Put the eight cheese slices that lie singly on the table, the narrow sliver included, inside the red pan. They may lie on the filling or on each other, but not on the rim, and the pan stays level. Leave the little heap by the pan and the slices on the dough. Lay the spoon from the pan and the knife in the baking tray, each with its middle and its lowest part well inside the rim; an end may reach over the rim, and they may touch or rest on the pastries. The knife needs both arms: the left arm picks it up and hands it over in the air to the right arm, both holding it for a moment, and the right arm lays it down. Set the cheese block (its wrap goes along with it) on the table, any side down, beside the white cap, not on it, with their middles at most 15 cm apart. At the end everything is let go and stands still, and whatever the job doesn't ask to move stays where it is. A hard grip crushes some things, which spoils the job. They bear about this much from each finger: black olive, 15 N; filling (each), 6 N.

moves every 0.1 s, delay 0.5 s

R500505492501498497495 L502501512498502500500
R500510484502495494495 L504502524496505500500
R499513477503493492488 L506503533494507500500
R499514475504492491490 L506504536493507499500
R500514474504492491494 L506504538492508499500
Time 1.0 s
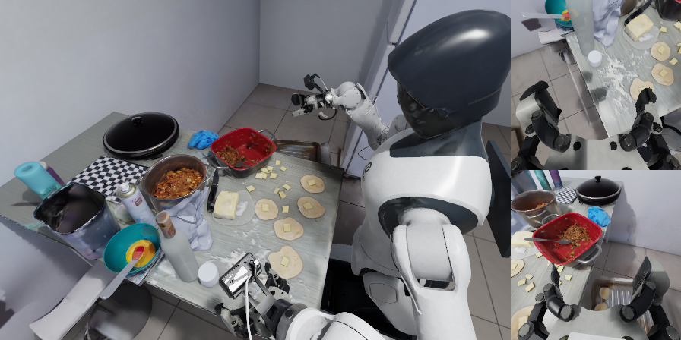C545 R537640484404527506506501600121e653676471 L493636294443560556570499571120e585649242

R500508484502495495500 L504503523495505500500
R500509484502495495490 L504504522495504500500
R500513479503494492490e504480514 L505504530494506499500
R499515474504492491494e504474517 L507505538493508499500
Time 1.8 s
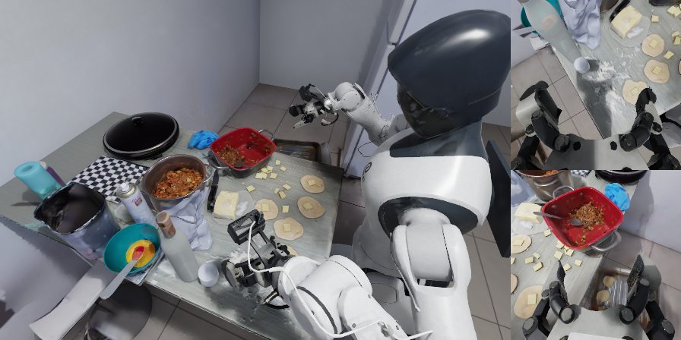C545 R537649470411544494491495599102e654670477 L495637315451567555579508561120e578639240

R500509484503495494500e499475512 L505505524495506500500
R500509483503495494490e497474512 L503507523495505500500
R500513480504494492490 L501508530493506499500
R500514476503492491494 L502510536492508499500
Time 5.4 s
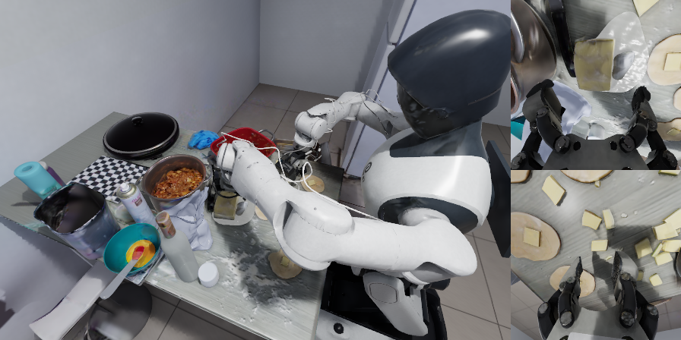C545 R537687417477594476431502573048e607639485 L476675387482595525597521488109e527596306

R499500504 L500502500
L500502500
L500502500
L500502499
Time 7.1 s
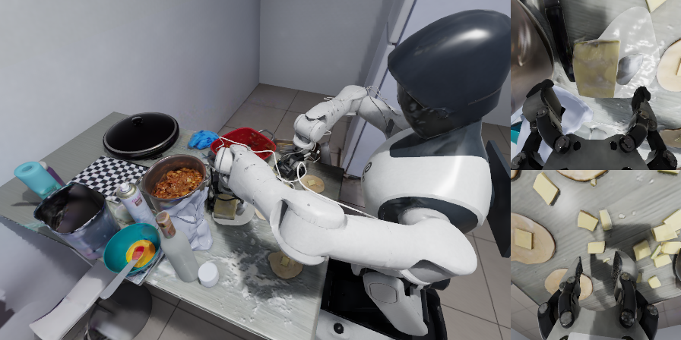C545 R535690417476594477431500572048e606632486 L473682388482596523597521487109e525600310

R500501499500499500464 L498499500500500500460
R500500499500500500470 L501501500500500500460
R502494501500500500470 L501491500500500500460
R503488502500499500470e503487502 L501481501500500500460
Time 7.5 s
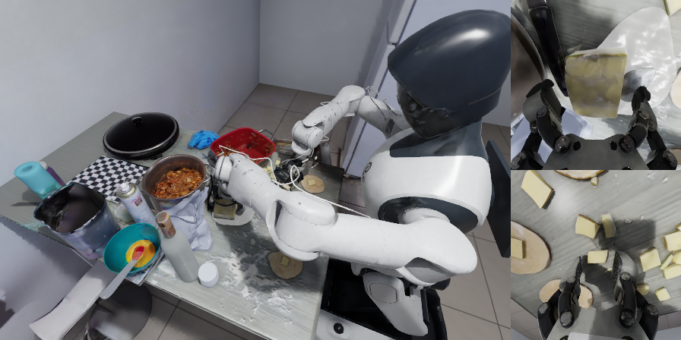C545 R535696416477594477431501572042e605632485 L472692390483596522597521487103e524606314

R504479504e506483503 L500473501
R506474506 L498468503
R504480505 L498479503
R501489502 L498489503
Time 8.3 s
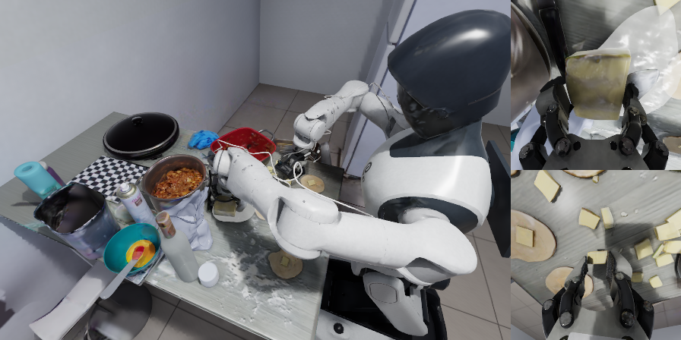C545 R537688418477595477430501572031e607627486 L472685390483596522597520487082e525603314

R501497501 L499496502
L499497501
hold
hold
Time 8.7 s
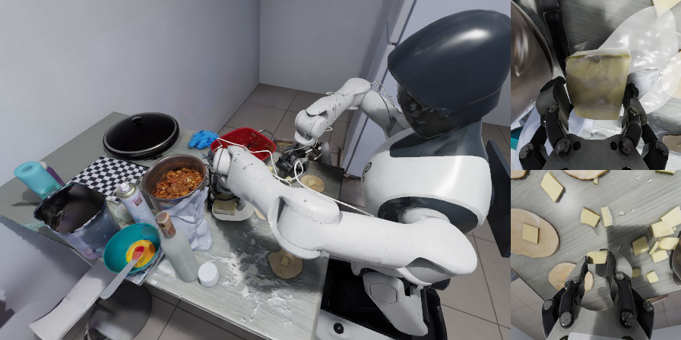C545 R537685418477594476430501572031e608625487 L472684390483596522597520487082e525602314

hold
hold
hold
hold
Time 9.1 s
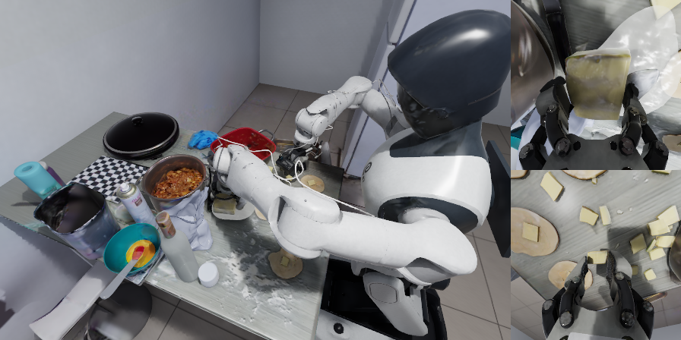C545 R537684419477594477430501572031e608623487 L472683390483596522597520487082e525601313

R494491505502500500490 L510500494500502500490
R487483510503499501490 L520500488500504500490
R480476514503499503490 L524501479500506500490
R479474517504500503490 L523501473499507500490
R478472518505500502490e494478494 L522501469499506499490
R486483510503500502490e497479495 L514501482500504499490
R484486514503500502490 L506501479500504500490
R481485519504499501490 L503501470500506500490
R475480523505500502490 L503502462500506500490
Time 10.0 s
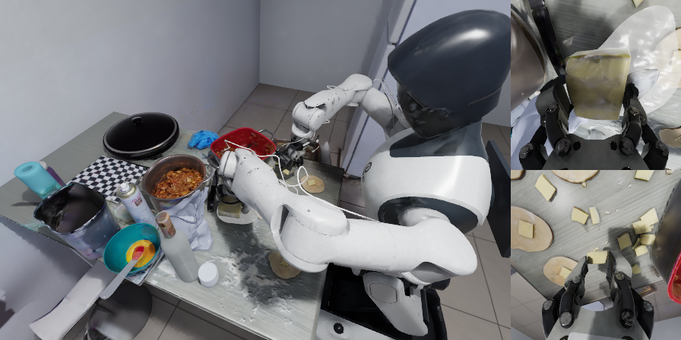C545 R533678423476595480429497570030e607620486 L478683385484596524596521481082e526599305

R483486514503500502490 L503502476500503500490
R483491516503500502490e498484494 L501501477500503499490
R479493523504499502490e497483493 L499500469500506499490
R475491530505500503490 L496501461499505500490
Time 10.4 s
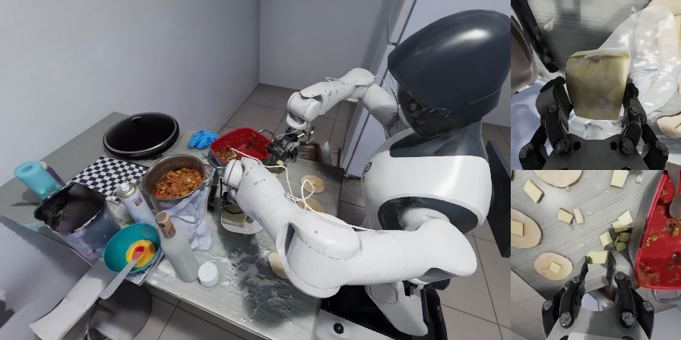C545 R526671429474595485428492569030e605613484 L483682375486596525594521474082e528597294

R483495519503500502490 L499502476
R483500518503500501490 L500502478500504499490
R478503523505499502490e491494492 L500503471500506499490
R475505528505500502490e490494491 L497503463500505500490
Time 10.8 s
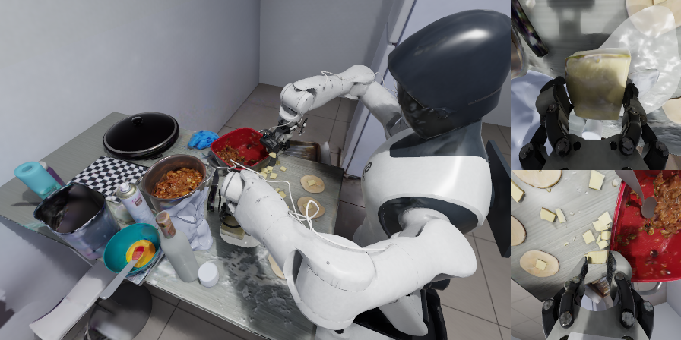C545 R519666436472595489427487567030e603609482 L483682363488596526592521468082e530598284

R484503519503500501490 L500503477501503500490
R485512514503500501490 L501511491
R482523513505499502490 L503519498e498500502
R481531515506499502490 L503525496e497500504
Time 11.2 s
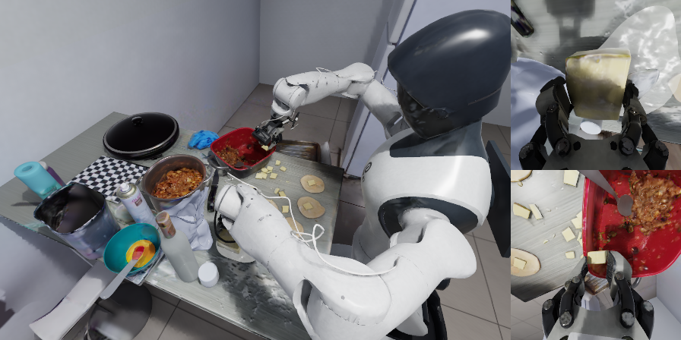C545 R510664445470595494427481565030e601607480 L482682351489596526590520461082e534600275

R489520508503500501490 L503516495
R492522504503500500490 L502510498
R488529503504499501490 L502510500
R489537502504499501490 L502512500
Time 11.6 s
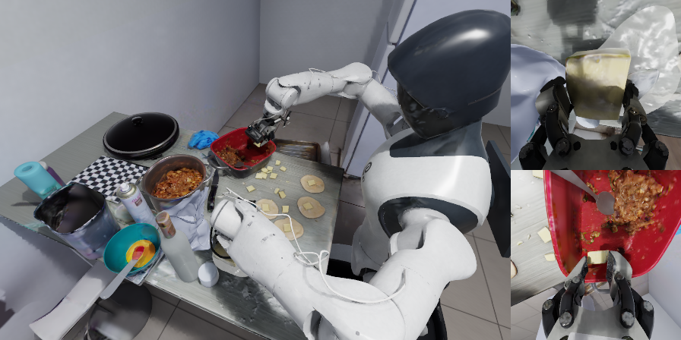C545 R503667453467594499427475564030e598606477 L481685343489596527589522459081e537603269

R490534502 L502509500499501499526e498495506
R491530502 L502505499499501499526e499492506
R495518502501500499520 L500493498499500500522
R499508501501500499520 L501487498499500500505
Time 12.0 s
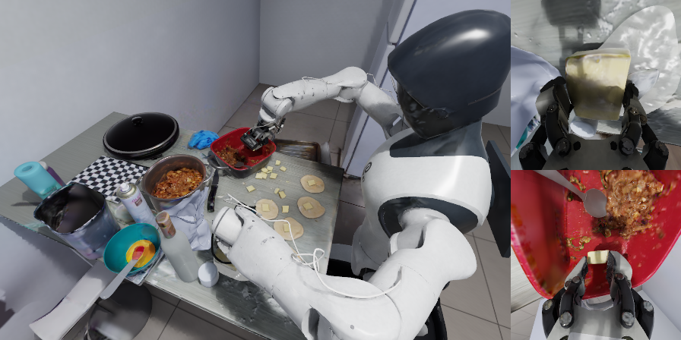C545 R497676456464593504427469561030e594610476 L481690342490596527589521459081e536603269

R500490497502497500518 L502477500
R500479495504495500505 L502471499
R499468492505494500500 L501476499
R500464490505493499500e500490497 L500485499e505484504
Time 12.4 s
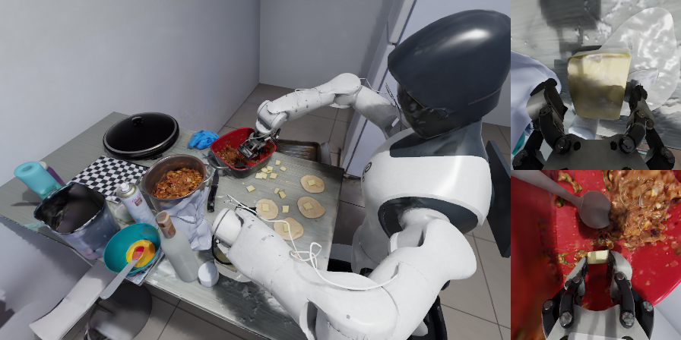C545 R493688457463593507427467560031e590615474 L481691343490596527588521458104e536602271

R499464490505492500500e500491497 L501490499e504484506
R500471480505492500500 L500495498
R503478472506491499500 L501500498
R504482468506490499500 L502504498
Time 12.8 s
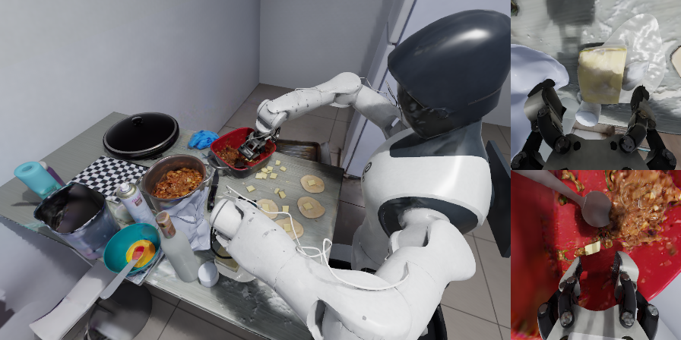C545 R494684456464593509424465555049e590613473 L481681343490596527588521458106e538598270

R504486468507490499500 L502503499
R505490465507490499500 L502504499e501491506
R505492465506491499500 L502504499e501490507
R504489468507490499500e494480481 L500502497
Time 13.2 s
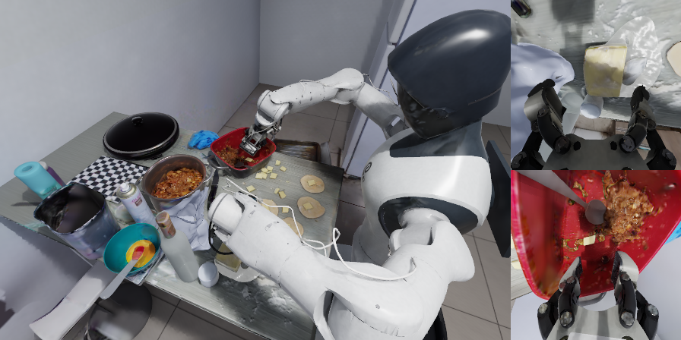C545 R494671451465593512418463544049e589608471 L481677343490596527588521458106e539593271

R504484468508488499500e495476478
R503485475508490499500
R503487479507492499500 Le502490507
R503490481506493499500 Le502488508
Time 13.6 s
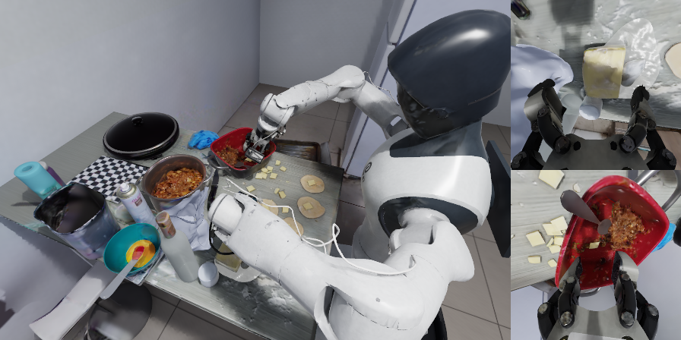C545 R496666438464592516412461529049e587603466 L481677343491596527588521458106e539592272

R502490482505493500500e500481482 L499499498
R501492485504494500500e502480483
R501492491504496500500
R501495492503497499500
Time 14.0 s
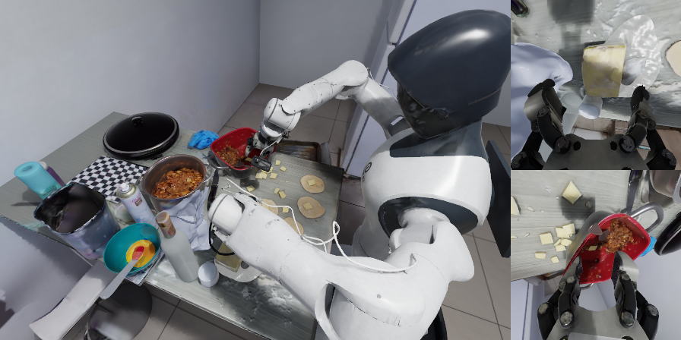C545 R498661427463591520409461512049e585596459 L481677343491596527588520458106e539591273

R501496493502497499500 Le502488509
R500496494e502489490 Le502487510
R500496495501498501500e503488489 L499500498
R499496497503498501500
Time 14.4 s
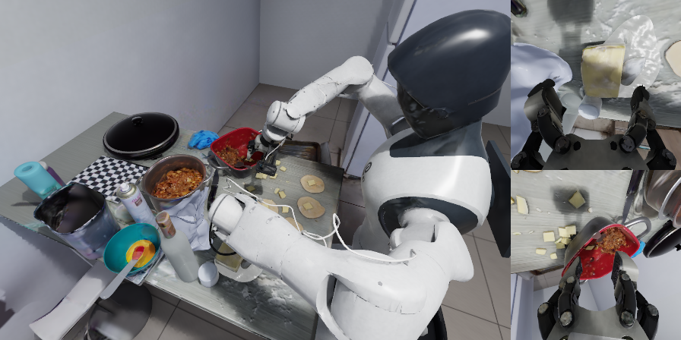C545 R499657420462590523408461501049e585591453 L481677342491596526588520458106e540589274

R500497496
R500498495501499500500
R500497497501499500500 Le502489510
R500498498e501495494 Le502490509
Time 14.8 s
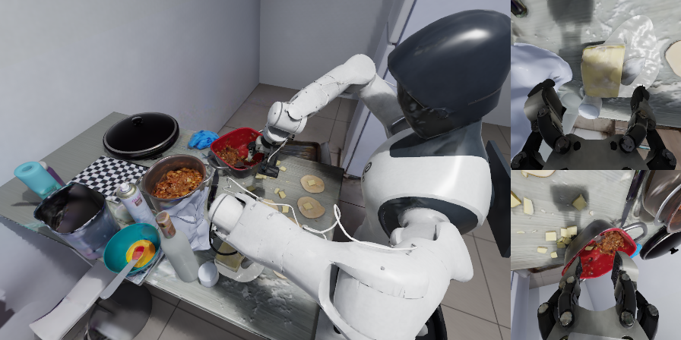C545 R500656417462590523408462497049e585588450 L481677342491596526588520458106e540586276

Re501495495 L499499498
hold
hold
hold
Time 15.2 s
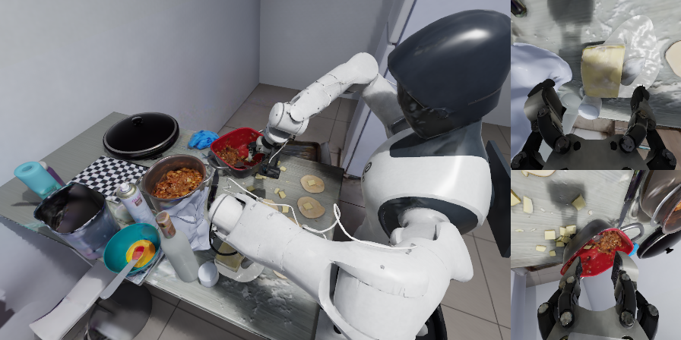C545 R500655416462589524408462494049e585586448 L481678343491596527588520458106e540586277

hold
hold
hold
hold
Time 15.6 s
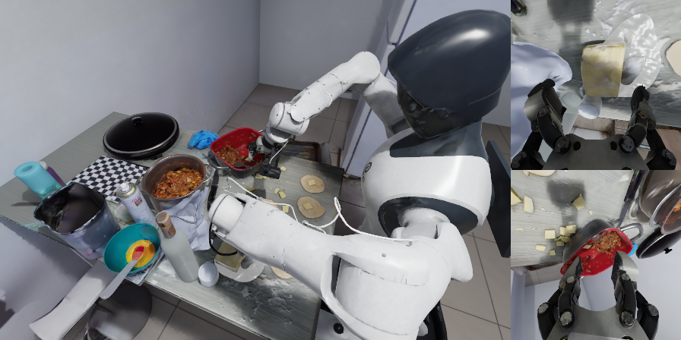C545 R500654416462589525408462494049e586585447 L481677342491596526588520458106e541584278

R496508503500500500491
R493516505500500500491
R493521507500500499489
R493521506500500499494
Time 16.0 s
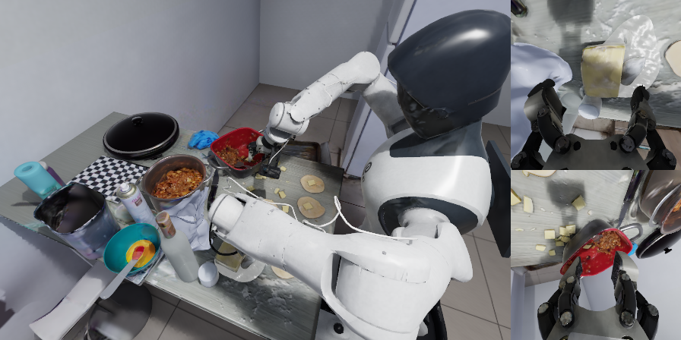C545 R500654416462589524408462494049e585585447 L481677342491596526588520458106e541584278

R492520506
R493520505
R493519505
R493518505
R496511503500501500463
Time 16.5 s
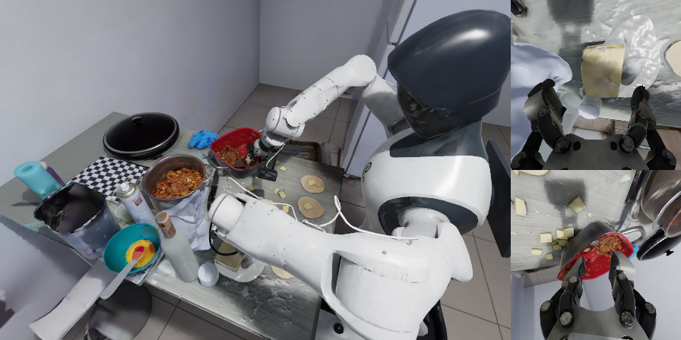C545 R497660417461589524408462493038e583588447 L481677342491596526588520458106e541583279

R500504501500501500463
R501500500500500500476
R501500499499500500491
R501494499499499499495
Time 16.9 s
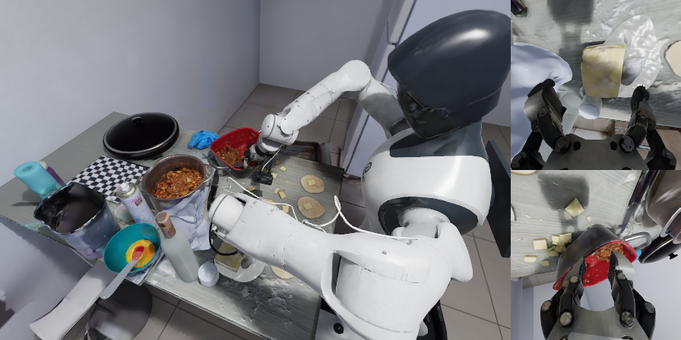C545 R494667420462589524408462493037e581592447 L481677342491596526588520458106e541583279

R501487498500499499495
R500482499
R499479500
R498486501
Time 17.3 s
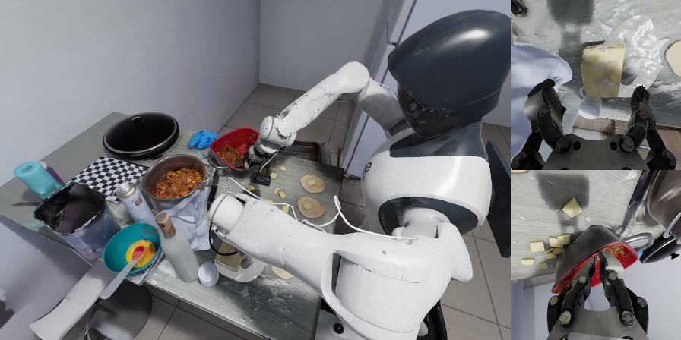C545 R493668420461589525408461494006e580593447 L481677342491596526588520458106e541583279

R498493501
R499498500
hold
hold
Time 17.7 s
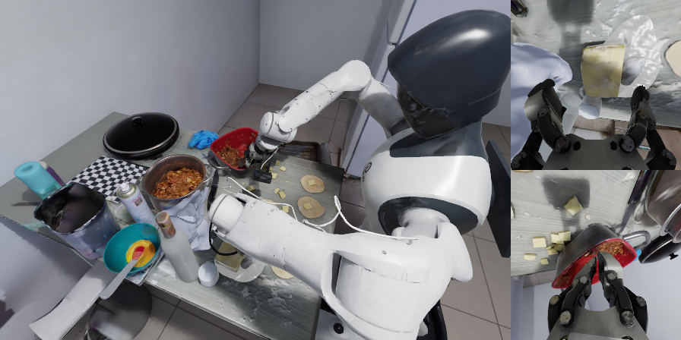C545 R494664420463590524407463494002e581591447 L481677342491596526588520458106e541583279

R500498501
hold
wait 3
R505489500501500504499
R509478500502500508499
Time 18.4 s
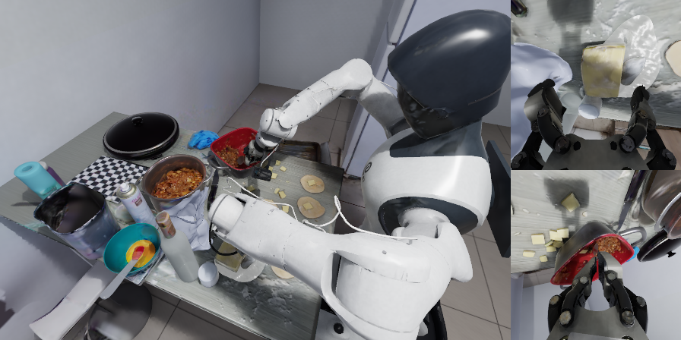C545 R494662420462589524408462494002e582590447 L481677342491596526588520458106e541583279

R513470501503499511499
R516468503503498513499
R516469503503498512499 Le502491508
R518474511503499510499 Le502490510
R520479519502499509499e527496528
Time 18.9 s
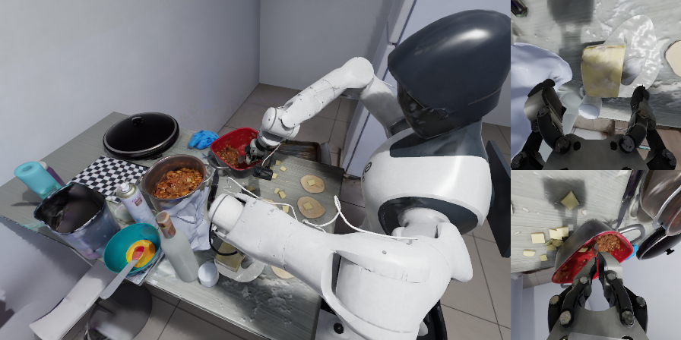C545 R495659420459588525409459494002e584588448 L481677342491596526588520458106e541583279

R519483523502499508499e527500529
R518491525501499506499
R518497529501499505499 Le502492510
R518500533501500505499 Le502490511
